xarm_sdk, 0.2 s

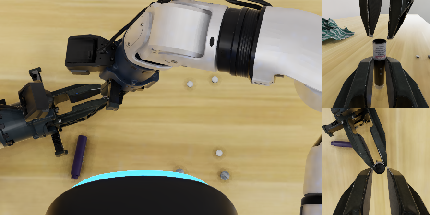R 258 59 104, 2 37 -93, 100 -7 -1, 15. L 256 70 69, 33 -94 1, -94 -33 1, 12. Camera 0 1 842, 30 -1 -95, 1 -100 1
right.set_servo_cartesian([258.2, 58.7, 104.1, -179.5, -21.7, 86.0])
right.set_gripper_position(157)
left.set_servo_cartesian([255.7, 70.1, 68.7, 37.8, -89.2, 71.3])
left.set_gripper_position(117)

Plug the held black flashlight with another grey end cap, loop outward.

right.set_servo_cartesian([245.6, 31.0, 98.8, -179.3, -21.7, 86.0])
right.set_gripper_position(242)
left.set_servo_cartesian([255.8, 70.1, 68.7, 45.9, -89.3, 63.3])
left.set_gripper_position(0)
